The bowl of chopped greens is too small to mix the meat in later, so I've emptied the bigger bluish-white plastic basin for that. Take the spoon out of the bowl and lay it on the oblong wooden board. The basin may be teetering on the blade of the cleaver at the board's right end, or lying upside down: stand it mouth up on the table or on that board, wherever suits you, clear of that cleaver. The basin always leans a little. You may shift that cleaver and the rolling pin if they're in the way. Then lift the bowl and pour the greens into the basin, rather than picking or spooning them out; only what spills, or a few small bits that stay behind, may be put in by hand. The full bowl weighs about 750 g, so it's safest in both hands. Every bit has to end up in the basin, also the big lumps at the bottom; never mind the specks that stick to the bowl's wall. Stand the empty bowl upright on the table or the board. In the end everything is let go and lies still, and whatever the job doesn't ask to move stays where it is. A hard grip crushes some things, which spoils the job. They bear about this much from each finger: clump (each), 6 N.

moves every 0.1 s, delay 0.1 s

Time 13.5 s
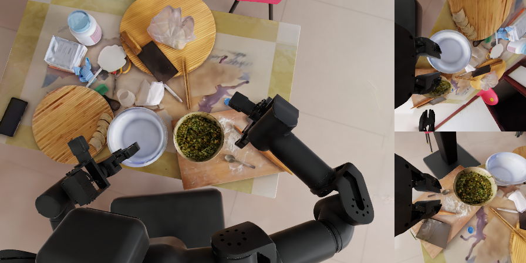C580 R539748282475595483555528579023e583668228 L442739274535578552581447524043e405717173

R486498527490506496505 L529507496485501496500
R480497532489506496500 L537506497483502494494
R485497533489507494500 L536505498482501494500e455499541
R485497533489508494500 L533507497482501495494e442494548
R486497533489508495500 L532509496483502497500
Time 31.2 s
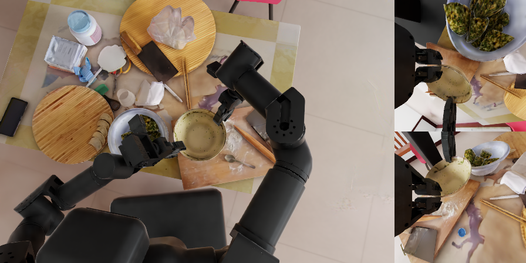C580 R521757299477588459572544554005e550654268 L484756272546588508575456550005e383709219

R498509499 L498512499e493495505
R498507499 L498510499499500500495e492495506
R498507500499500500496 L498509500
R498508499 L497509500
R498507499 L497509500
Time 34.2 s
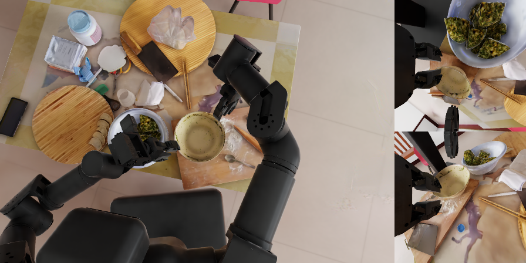C580 R524748306478587456572545553026e542651271 L475748270547588505575457551027e374706219

R512457523 L477455501
R508476514 L486472502e483486508
R504493505 L496489503e490490508
hold
hold
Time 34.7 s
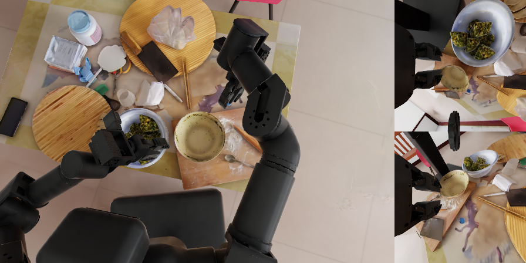C580 R527738312478588457573544553026e540645272 L469737270547588506574457551027e368701220

hold
hold
hold
hold
hold
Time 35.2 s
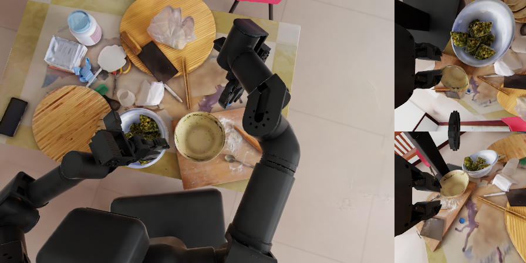C580 R527738312478588457573544553026e540645272 L469737270548588506574456551027e368701221

hold
hold
hold
hold
hold
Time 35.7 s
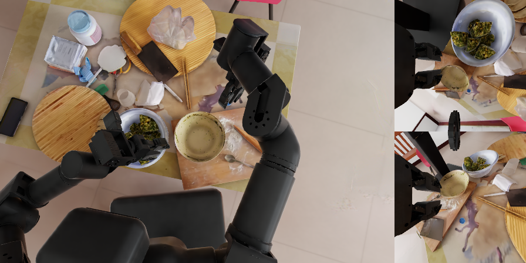C580 R527738312478588457573544553026e540645272 L469737270548588506574456551027e368701221

hold
hold
hold
hold
hold
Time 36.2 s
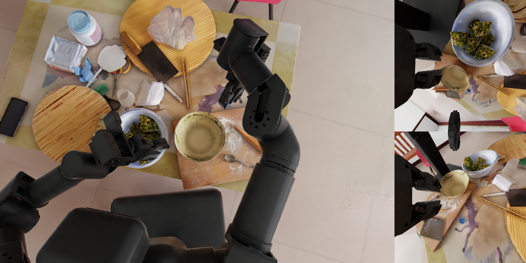C580 R527738312478588457573544553026e540645272 L469737270548588506574456551027e368701221

done
